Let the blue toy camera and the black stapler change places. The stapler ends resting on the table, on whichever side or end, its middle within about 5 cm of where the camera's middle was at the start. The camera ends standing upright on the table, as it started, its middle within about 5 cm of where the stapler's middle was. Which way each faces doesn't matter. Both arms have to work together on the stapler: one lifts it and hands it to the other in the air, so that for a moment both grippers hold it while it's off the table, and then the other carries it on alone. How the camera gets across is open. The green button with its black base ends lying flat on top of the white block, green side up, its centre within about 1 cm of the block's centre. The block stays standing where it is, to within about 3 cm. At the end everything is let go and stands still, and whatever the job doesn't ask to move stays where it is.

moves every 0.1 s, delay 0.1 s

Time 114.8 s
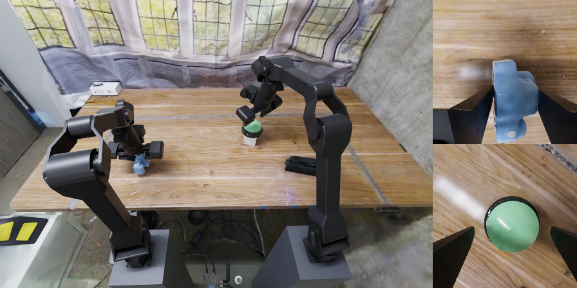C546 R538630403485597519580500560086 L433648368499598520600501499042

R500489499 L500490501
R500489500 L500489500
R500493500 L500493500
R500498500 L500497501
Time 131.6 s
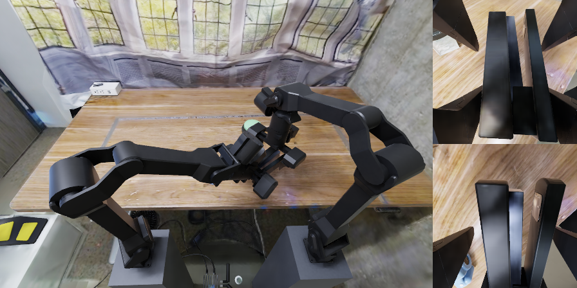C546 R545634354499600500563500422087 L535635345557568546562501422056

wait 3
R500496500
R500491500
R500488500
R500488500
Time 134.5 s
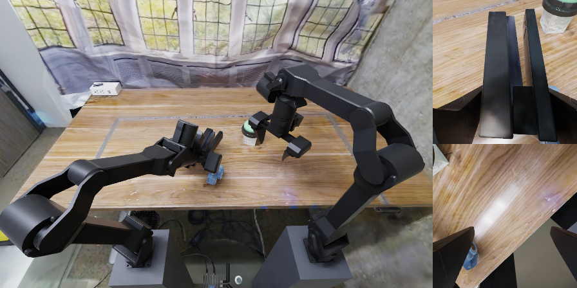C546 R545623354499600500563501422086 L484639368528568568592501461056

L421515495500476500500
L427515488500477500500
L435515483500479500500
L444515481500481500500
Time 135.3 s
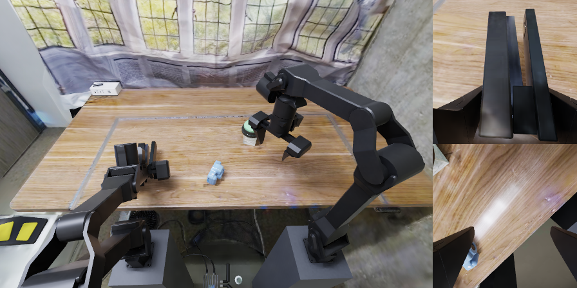C546 R545623354499600500563501422086 L435650358487568573598501517056

L495502496
hold
hold
hold
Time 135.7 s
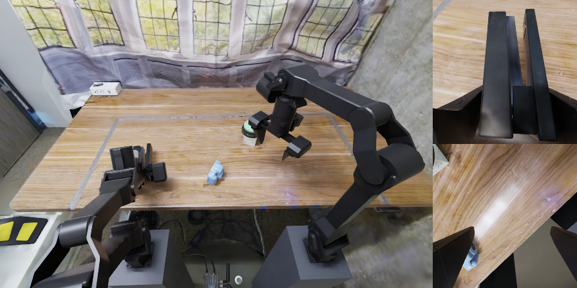C546 R545623354499600500563501422086 L434650357486567572598501519056

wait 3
R492503503500497499500
R468508510501489499500
R438516514502479498500
R416525510503473498500
R408531500504472498500
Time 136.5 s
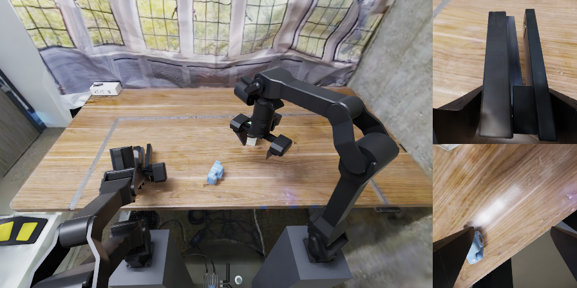C546 R528628357500600501576500435086 L434650357486568572598501519056

R417529490503476498500
R444520489502484499500
R477509495501493500500
R496502500
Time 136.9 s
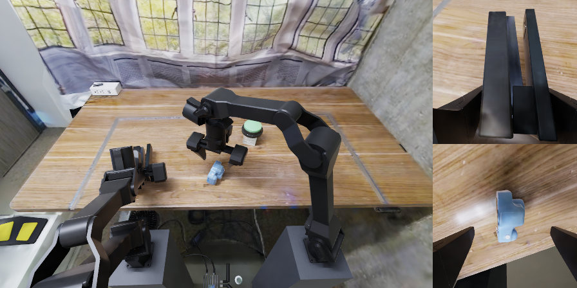C546 R501638354502600504592500460086 L434650357486568572598501519056

hold
hold
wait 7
R502505502 L499502500
R503509503 L500505500
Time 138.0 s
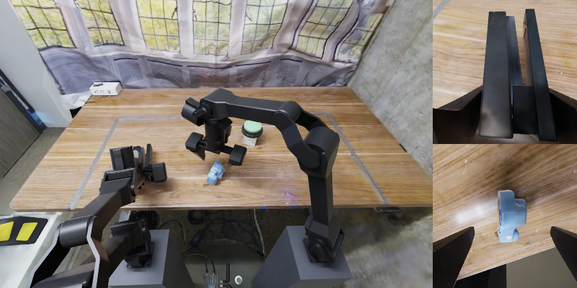C546 R501638355502600505592500461086 L434650357486567573598501519056

R503511503 L500508500
R502512502500501500500 L500508500
R502513501 L500508500
R501513501 L501508500
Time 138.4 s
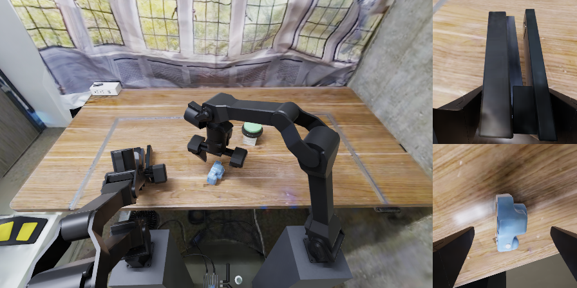C546 R502642355501600505592501460086 L434653357486567573598501519056

R500512501 L500507499
R499512501500501500500 L500505499
R500512500500501500495 L500504500
R500512500500501500495 L500503500
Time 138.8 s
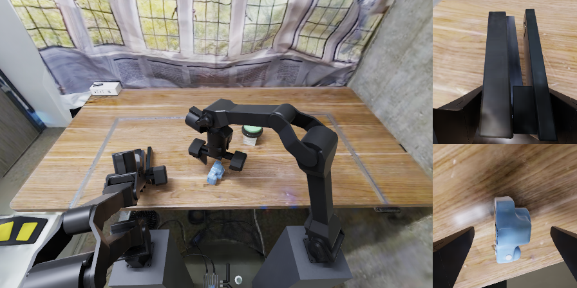C546 R502647356501600505592501460084 L434655357486567573598501519056

R500511500500501500492 L500503499
R500508500500500500492 L500504499
R500506500500500500492 L500503500
R500505500500500500494
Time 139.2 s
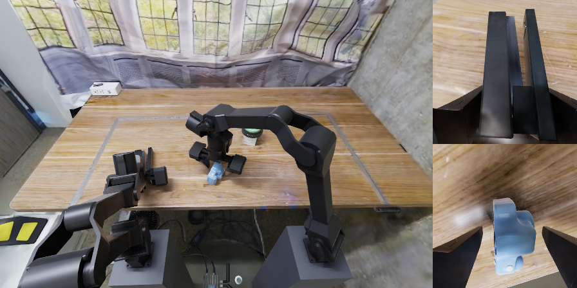C546 R502651356501600505591501459070 L434656357486567573598501519056

R500503500500500500492 L500501499500500500530
R500502500500500500492 L500500500500500500530
R500501500500500499492 L500500500500500500519
R500500500500500500492
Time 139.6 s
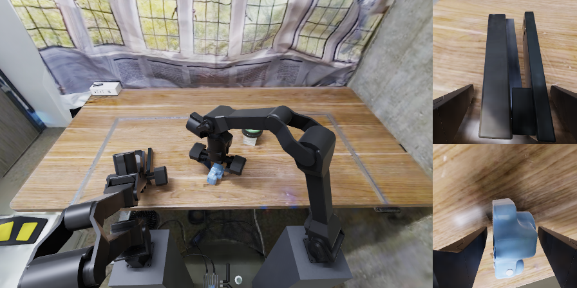C546 R502652356502600505591501459049 L434656358486567573598501519088

R500500500500500500492
R500500499500500500492
R500500500500500500492
R500500500500500500495
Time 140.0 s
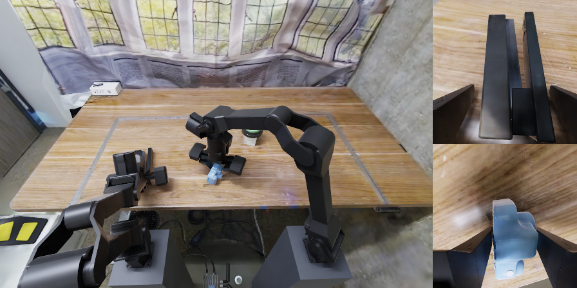C546 R502652356502600505591500459043 L434656358486567573598501519086

R500500499500500500495
R500501499500500500492 L500497499
R500500500500500500495 L500490499
R500500500500500500495 L500487500
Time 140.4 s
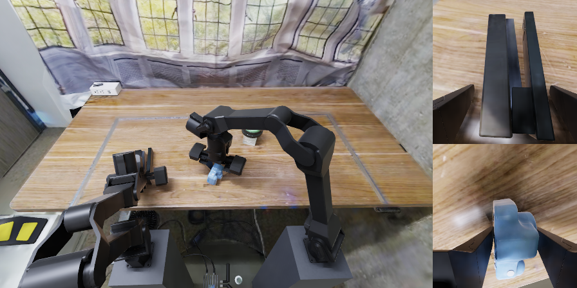C546 R502652356502600505591501459042 L434655357486567573598501519086

R500500500500500500495 L500487501
R500500500500500500506 L500487500
L500488500
L500492500
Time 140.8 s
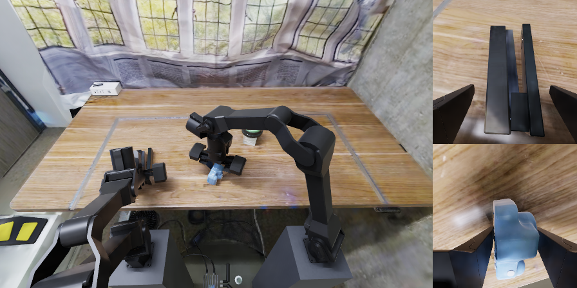C546 R502652356502600505591501459042 L434650357486567573598501519086

R500497500 L500491500
R500493500 L500489498
R500490500 L500487497
R500490500 L501489496
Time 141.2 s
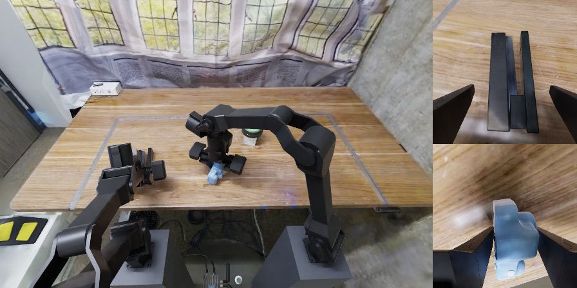C546 R502650356502600505591500459042 L434646357486567573598501519086

R500490500 L502489495
R500490500 L502491493
R500491500 L501491491
R500491500 L501492491
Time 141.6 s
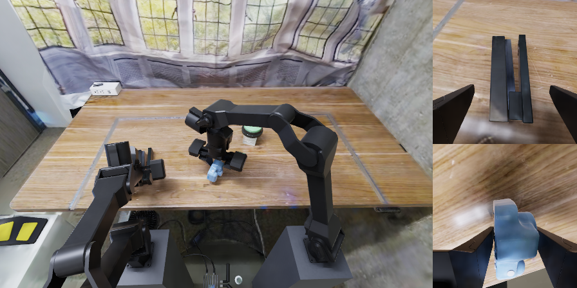C546 R502646356502600505591500459042 L435642354486567573598500519086

R500494500 L501495495
R500498500 L501498498
hold
hold
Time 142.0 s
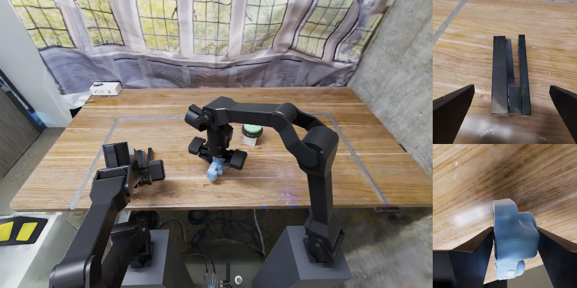C546 R502644356502600505591500459042 L435641352486567573598500519086

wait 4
R503500502
R512500508499501500500
R524500515499502501500
R536500522499503502500
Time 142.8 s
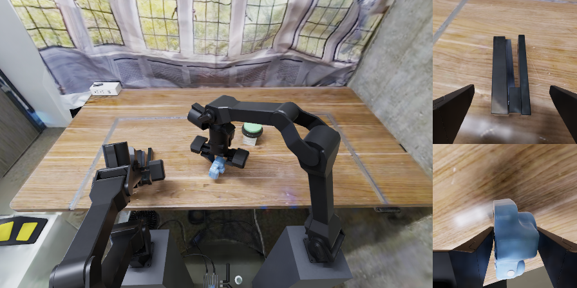C546 R505644358502600505591500458042 L435641352486567573598500519086

R546500525500503502500
R556500526500504502500
R564501523500504503500
R570502519500505503500
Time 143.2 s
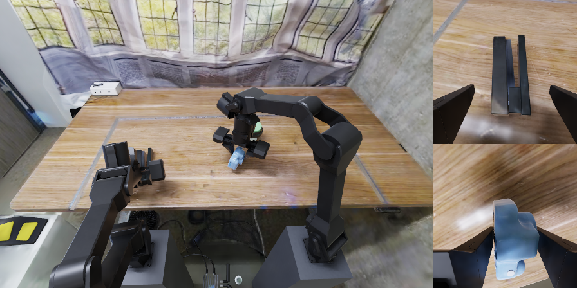C546 R528644369498600504588504452042 L435641352486567573598500519086

R572502514501505503500
R573503507502505503500
R572503500502504503500
R568504494502504502500
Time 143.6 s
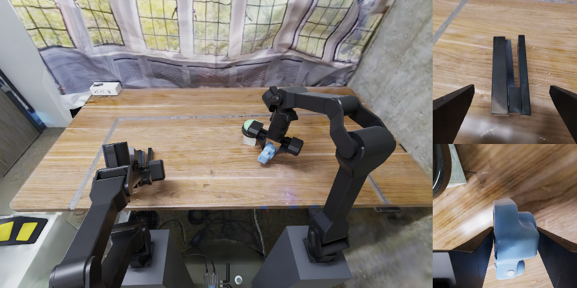C546 R557645373493600507584509446042 L435641352486567573598500519086

R562503489503504502500
R554503486504504501500
R545504485503504501500
R535504485502503500500
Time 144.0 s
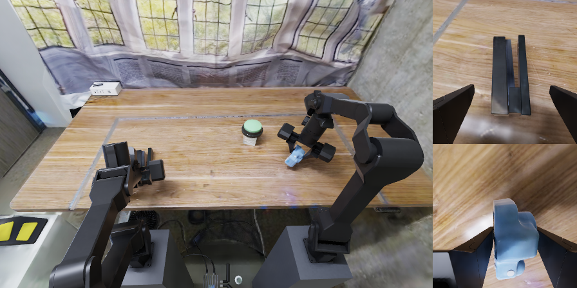C546 R580646368492599512580514442042 L435641352486567573598500519086

R525502488
R515501492501501500500
R506500497
hold
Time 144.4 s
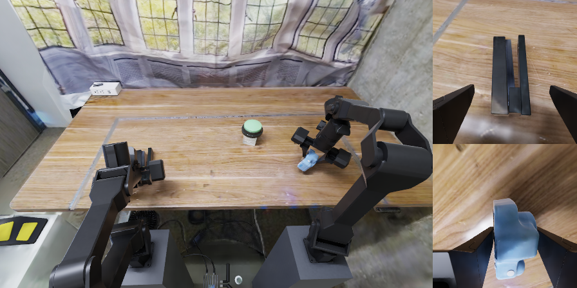C546 R587647364492599514579515441042 L435641352486567573598500519086

hold
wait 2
R500506500
R500511500
R500513501
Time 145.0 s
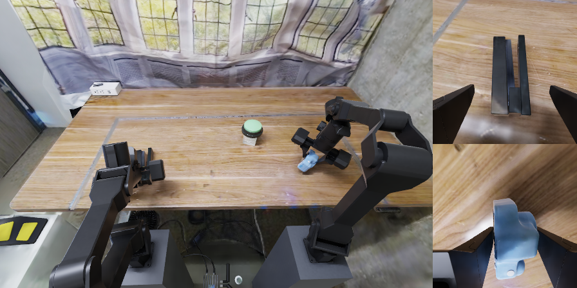C546 R587649364492599514579515441042 L435641352486567573598500519086

R500511501
R500508500
R500506500
R500504500500500500514
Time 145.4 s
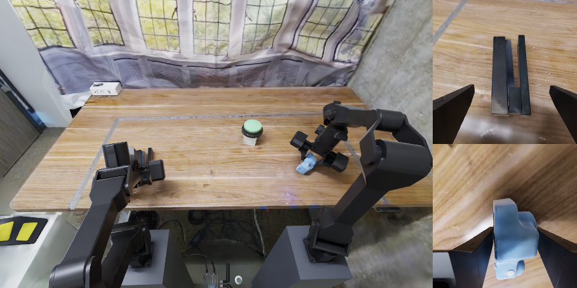C546 R587651365492599514579515441042 L435641352486567573598500519086

R499503499
R499502499499500500496
R500500500500500500492
hold
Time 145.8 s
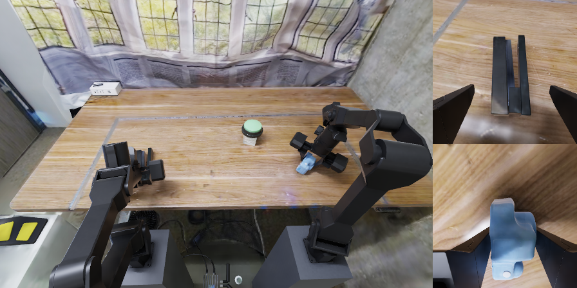C546 R586652365492599514579515441044 L435641352486567573598500519086

hold
R500500500500500500534
R500500500500500500536
R499495499499500500523
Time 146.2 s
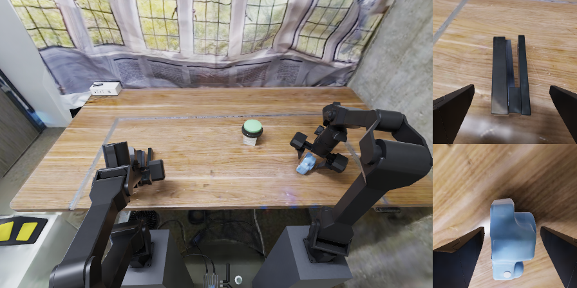C546 R586652365492599514579515441074 L435641352486567573598500519086

R500489500
R500486500
R500486500
R500486500
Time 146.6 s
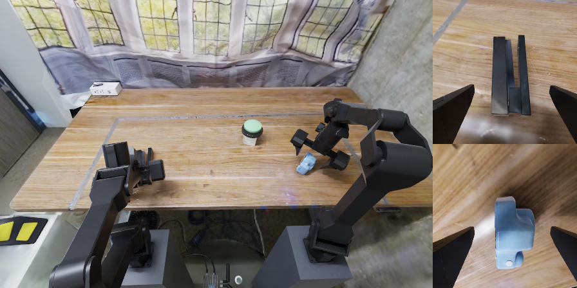C546 R586648365492599514579515441086 L435641352486567573598500519086

R500486500
R500486499
R500486499
R500487497
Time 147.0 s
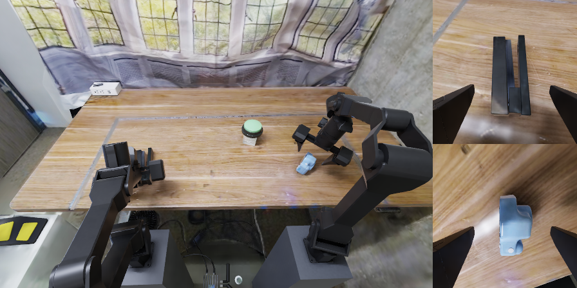C546 R586643364492599514579515441086 L435641352486567573598500519086

R500487496
R499488494
R498489492
R498490491
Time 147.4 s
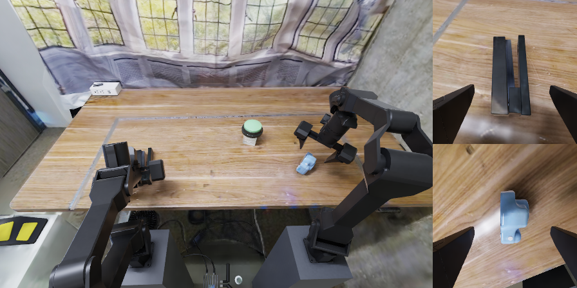C546 R586638362492599514579515441086 L435641352486567573598500519086

R498491490
R499495494
R500498498
hold
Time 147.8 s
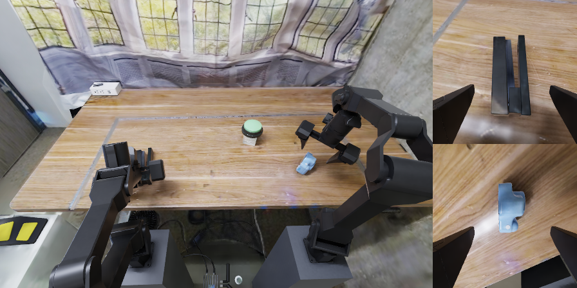C546 R585635360492599514579515441086 L435641352486567573598500519086

hold
hold
hold
hold
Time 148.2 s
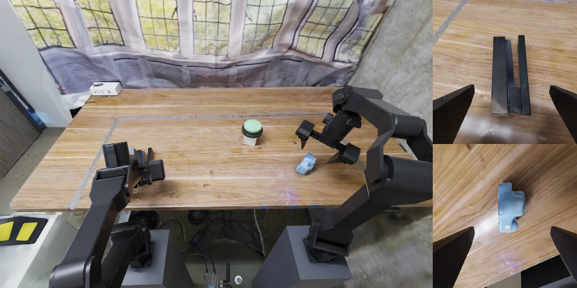C546 R585635360492599514579515441086 L435641352486567573598500519086

hold
hold
hold
hold
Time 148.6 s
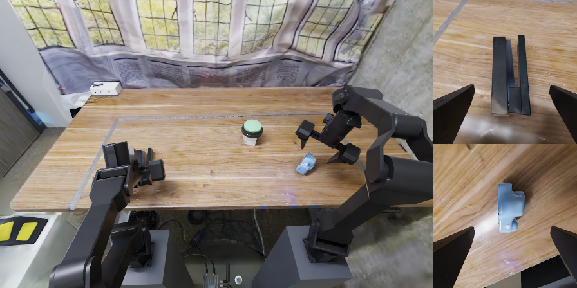C546 R585635360492599514579515441086 L435641352486567573598500519086

hold
hold
hold
hold
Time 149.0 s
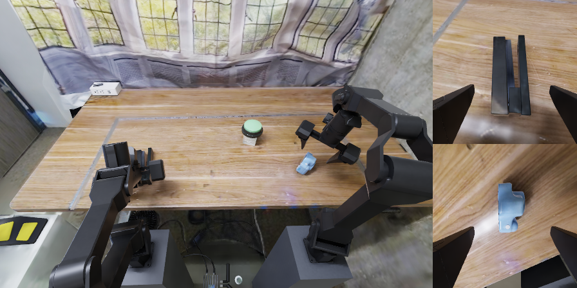C546 R585635360492599514579515441086 L435641352486567573598500519086

done
